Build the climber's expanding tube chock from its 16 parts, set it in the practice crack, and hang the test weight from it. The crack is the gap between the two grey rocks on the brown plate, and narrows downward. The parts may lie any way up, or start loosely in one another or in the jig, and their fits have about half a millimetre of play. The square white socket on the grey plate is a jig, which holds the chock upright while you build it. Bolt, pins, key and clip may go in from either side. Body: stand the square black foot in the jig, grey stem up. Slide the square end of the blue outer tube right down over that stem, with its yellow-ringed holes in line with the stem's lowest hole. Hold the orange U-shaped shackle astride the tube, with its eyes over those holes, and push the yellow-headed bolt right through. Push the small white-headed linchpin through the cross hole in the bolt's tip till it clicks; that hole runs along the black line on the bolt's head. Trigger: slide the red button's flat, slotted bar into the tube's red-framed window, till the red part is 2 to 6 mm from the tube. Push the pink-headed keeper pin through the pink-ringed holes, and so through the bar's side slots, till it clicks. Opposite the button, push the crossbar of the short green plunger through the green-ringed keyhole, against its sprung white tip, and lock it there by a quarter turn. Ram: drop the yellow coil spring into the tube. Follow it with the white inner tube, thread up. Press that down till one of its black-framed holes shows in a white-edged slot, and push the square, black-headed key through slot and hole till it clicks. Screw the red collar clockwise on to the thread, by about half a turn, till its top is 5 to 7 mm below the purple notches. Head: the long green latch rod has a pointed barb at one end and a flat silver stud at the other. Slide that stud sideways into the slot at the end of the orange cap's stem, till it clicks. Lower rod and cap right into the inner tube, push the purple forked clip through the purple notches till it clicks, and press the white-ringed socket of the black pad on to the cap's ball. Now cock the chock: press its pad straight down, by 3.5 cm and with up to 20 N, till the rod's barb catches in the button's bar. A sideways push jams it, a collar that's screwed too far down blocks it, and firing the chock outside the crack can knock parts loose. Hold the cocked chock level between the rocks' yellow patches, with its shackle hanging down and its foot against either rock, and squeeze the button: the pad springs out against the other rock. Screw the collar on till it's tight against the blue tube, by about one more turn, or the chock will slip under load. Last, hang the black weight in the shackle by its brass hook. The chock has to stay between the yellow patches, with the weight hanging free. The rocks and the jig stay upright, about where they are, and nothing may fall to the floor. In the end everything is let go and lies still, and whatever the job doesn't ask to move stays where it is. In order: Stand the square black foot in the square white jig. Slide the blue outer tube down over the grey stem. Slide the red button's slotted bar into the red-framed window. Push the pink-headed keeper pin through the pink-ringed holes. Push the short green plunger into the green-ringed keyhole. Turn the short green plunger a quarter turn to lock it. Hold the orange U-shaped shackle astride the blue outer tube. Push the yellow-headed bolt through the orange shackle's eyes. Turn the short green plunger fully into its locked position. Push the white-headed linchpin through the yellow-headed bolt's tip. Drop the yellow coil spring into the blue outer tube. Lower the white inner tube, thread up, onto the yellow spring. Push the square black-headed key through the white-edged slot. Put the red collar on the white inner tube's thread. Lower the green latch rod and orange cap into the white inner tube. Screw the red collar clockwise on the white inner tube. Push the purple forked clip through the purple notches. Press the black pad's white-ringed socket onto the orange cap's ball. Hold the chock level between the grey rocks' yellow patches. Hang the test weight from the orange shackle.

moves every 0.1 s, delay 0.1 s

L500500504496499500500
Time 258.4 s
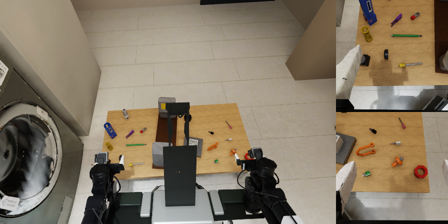C556 R589724337499550587599491506101 L424720334499545589600496503101

L499502507491498500500
L495505515484496500500
L494509521478495499500
L486521529472492496492
L477530535468487495492
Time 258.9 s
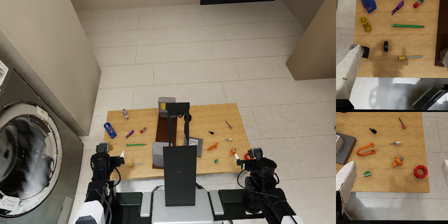C556 R589724337499550587599491506101 L424722340498563577600495507100

L465543532468484492483
L463550530469485488487
L455557520472482487481
L454559513476482486486
L454559501479482487480
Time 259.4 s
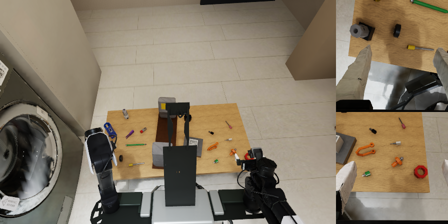C556 R589724337499550587599491506101 L408741355498591542594487533073

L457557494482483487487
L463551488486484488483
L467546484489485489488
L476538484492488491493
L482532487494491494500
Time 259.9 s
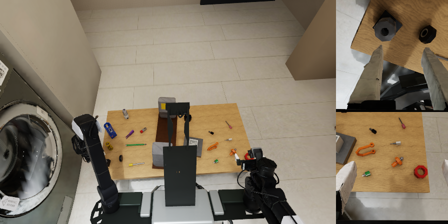C556 R589724337499550587599491506101 L390765351511597521578479559047

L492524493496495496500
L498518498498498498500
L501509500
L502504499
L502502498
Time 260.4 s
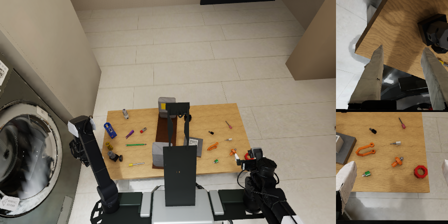C556 R589724337499550587599491506101 L387774349513597518574478564047

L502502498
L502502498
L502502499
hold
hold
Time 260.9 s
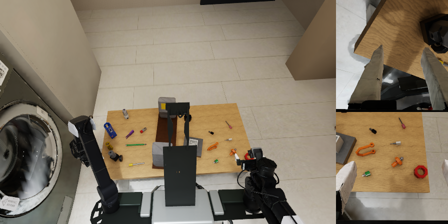C556 R589724337499550587599491506101 L387774349514597518573478564047

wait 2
L503500503500504501500
L507499506500508501500
L514497512500514501500
L518496517500519501500
L522494521501523501500
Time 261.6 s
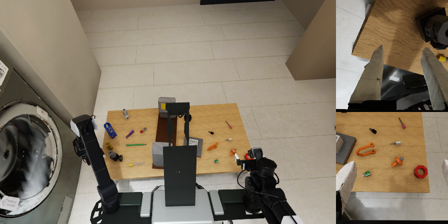C556 R589724337499550587599491506101 L391774352515598514582479554047

L524493520501523501500
L522495517501519501500
L519499514501516500500
L512505508500509500500
L505509504
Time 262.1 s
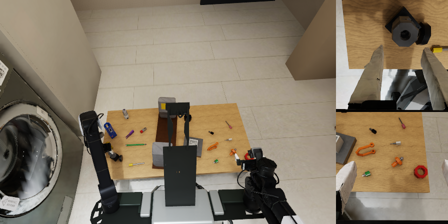C556 R589724337499550587599491506101 L401773359518598510595480525047

L502507501
L501503500
hold
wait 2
L500508500
L502517500501499501500
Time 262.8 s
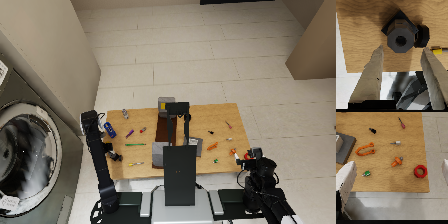C556 R589724337499550587599491506101 L402775360518598509595480523047

L504524499
L506526496
L505521498
L504515498
L502507498
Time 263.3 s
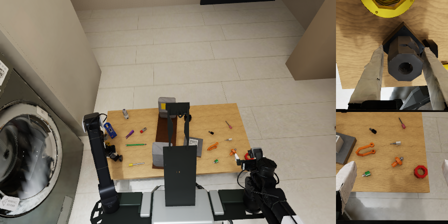C556 R589724337499550587599491506101 L403785361517598511595481524047

L501502499
L500500499500500500460
L500500499500500500460
L500500499500500500467
L500500499499500500468
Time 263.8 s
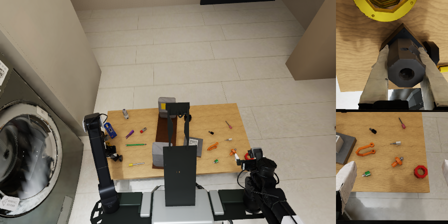C556 R589724337499550587599491506101 L403786361517598511595481524033

L500500499499500500468
L500490499
L500480499
L499476503
L498477504
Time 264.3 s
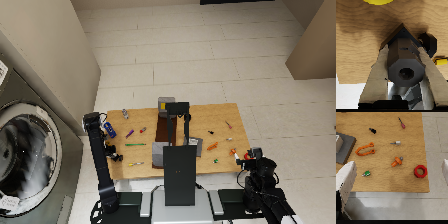C556 R589724337499550587599491506101 L404782360518598508595481524033

L497487503
L498494503
L498498502
L499499502
L499499502
L499499502
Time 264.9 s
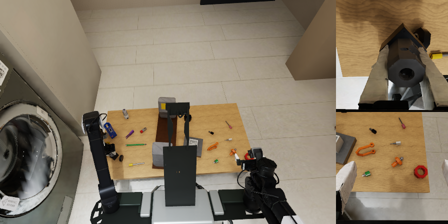C556 R589724337499550587599491506101 L404778360517598509595481524033

hold
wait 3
R496496504496498501500 L499492501
R493491507493495501500 L498483502
R487485516486492503500 L497466504
R481481523481488505500 L498454505
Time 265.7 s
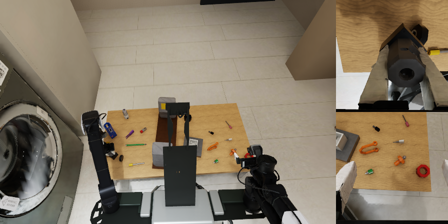C556 R587722339494556583599494512101 L404773360518598508595481524033

R477482536476486507500 L508457521501507501490
R471485544472484509500 L518467537500514502490
R467496552470484512492 L533492550500520502490
R472504557470488512492 L544511552500523501490
R473518556469489513490 L554521547499523500490
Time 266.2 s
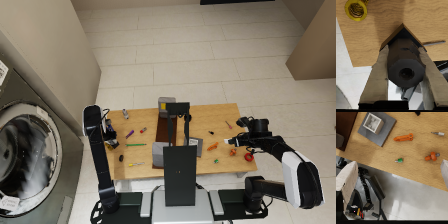C556 R572716357464582545591521535096 L411760374516599504599484506033

R472527556470490514493 L558521541499521500490
R473540551471492514491 L563517536501520500490
R474547546473493515494 L566514532502519500490
R475554536473496515491 L570512524503519500490
R477559531474498514493 L572510520504518500490
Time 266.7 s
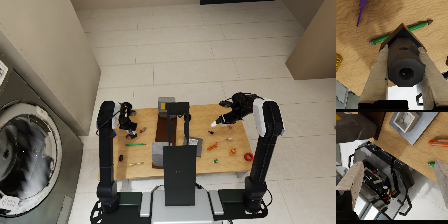C556 R558731380439579496575559528081 L438769393514599499595486473033

R478563522476499514491 L574507512503517500490
R479566515477500514494 L575505509504517499490
R482563505478501512500 L576502502505516499490
R484559500481502510500 L576500497505516499490
R487547496485502508500 L576497491505516498490
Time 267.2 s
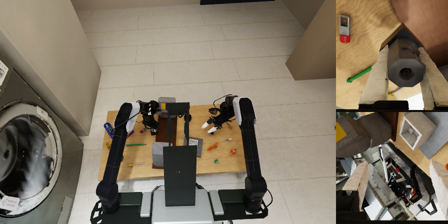C556 R548761388422555469558581498071 L472772399513599502584490447033

R489538494488501507500 L575495488506515498490
R492525496492501505500 L572492481506514498490
R494518497495501503500 L572490477506513497490
R497508497 L569488473506513497490
R498501499 L567486471507513497490
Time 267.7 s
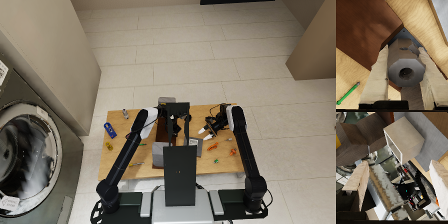C556 R544775386417542463551584482071 L505769392516598508569495428033

R498499500 L557486469506511497490
R498499500 L550487470505509497490
R498499500 L536493476504507498490
L530498481504506498490
L516506489502503499490
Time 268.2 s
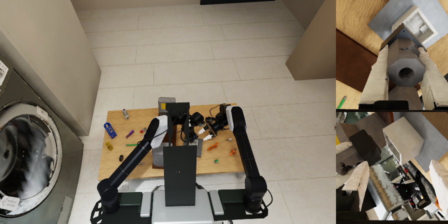C556 R544776386417542463551584482071 L528765380520597513557499418033

L508510495
L502507499
L500503498
hold
L501498501
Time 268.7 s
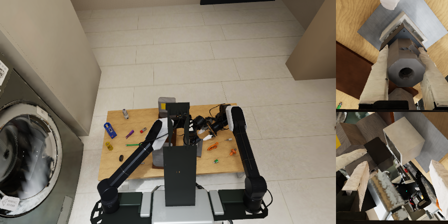C556 R544776386417542463551584482071 L532768377521597514555500417033

L501498501
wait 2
L501502499
L501506499
L501509498
L500511497
L500510498
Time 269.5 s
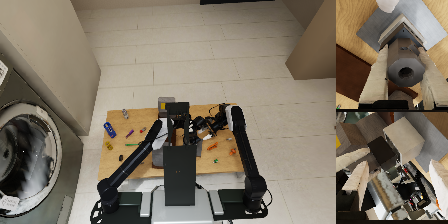C556 R543775386417542463551585483071 L532769377522596515555500417033

L500509499
L500508500
L500508500
L500508501
L500509502
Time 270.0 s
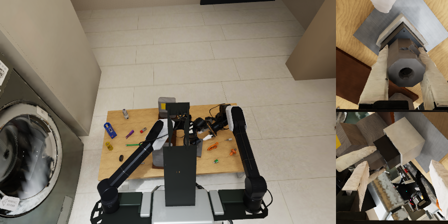C556 R543775386417542463551585483071 L532771377522597514555500416033

L500509502
L500509501
L500509501
L500509501
L500509501
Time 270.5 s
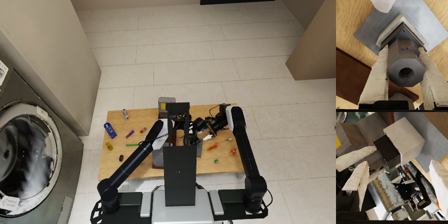C556 R543775386417542463551585483071 L532771377522596515555500416033

L500509502
L500509502
L500509501
L500510501
L500510501
L500509501
L500510501
L500510501
L500505500
L500501500
L500499500
L500497499
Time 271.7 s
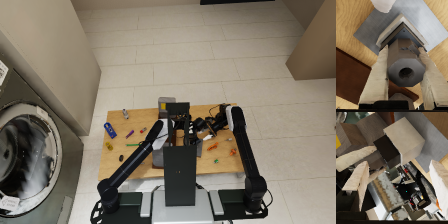C556 R543775386417542463551585483071 L532771377522597514555500416033

hold
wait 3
L500499500500500501490
L499500499499501502490
L500500499
L500500498499501502490
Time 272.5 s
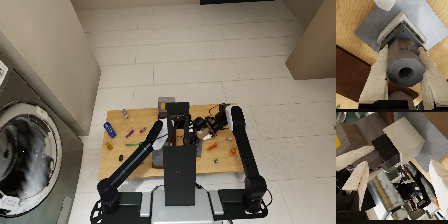C556 R543775386417542463551585483071 L532771377521597514555500416033

L500501498
hold
hold
L499500498
hold
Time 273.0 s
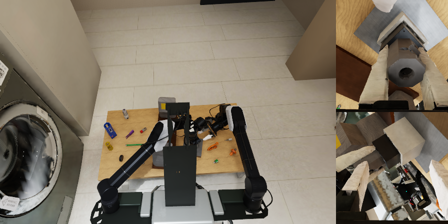C556 R543775386417542463551585483071 L532771377520597513555500416033

hold
hold
hold
L501502500
L501504500501500499490
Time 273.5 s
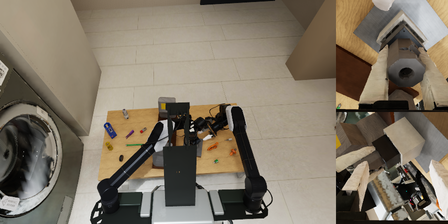C556 R543775386417542463551585483071 L532771376519597513554500416033

L501505501
L498506500500500498490
L499505501
L500505500
L500504500
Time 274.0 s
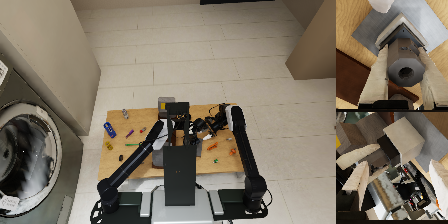C556 R543775386417542463551585483071 L532773377521597514555501416033

L500502500
hold
hold
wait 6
L500503501501500499490
L500506501
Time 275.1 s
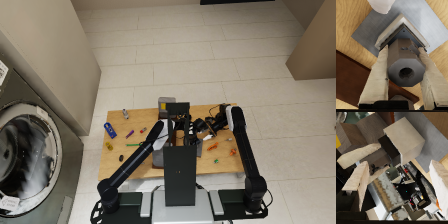C556 R543775386417542463551585483071 L532774377522597514555500416033

L499506500
L499504500
L499504500
L500504500
L500503500
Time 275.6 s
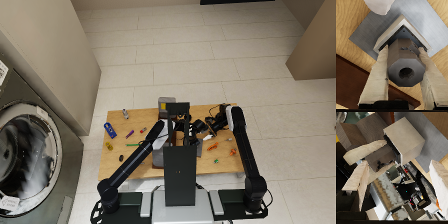C556 R543775386417542463551585483071 L532776377522596515555500416033

hold
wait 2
L500501500500500500514
L500500500500500500508
L500500500500500500506
hold
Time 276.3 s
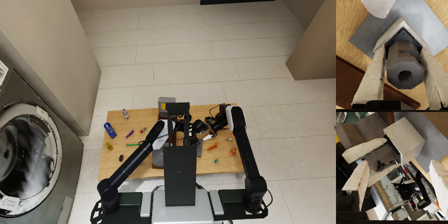C556 R543775386417542463551585483071 L533776377523596515555500416042

L497491499
L496484498
L495479498
L496477498
L492491494498500502500
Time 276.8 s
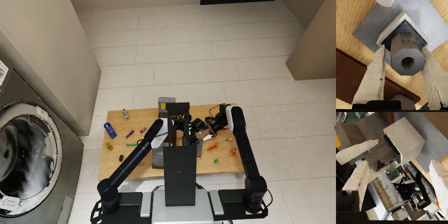C556 R543775386417542463551585483071 L531772377523596515555500416042

L487505492495500504500
L475512500493494506500
L465512509492489507500
L457498532497481504500
L456486547502475501500
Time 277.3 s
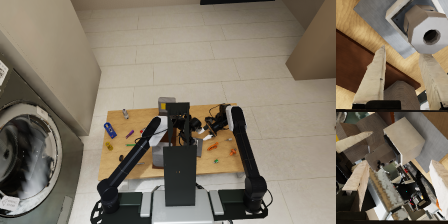C556 R543775386417542463551585483071 L521774377515599507563497422042

L454473555505472498500
L452472553505472498500
L450473547505472499500
L448473544505472499500
L446472539505473499500
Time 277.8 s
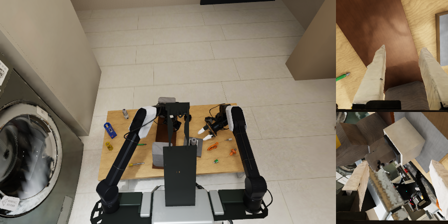C556 R543775386417542463551585483071 L498763400510597520592499461042

L444469538506473498500
L443467534507473498500
L441467531507473498500
L440465526507473498505
L440464523507473498505
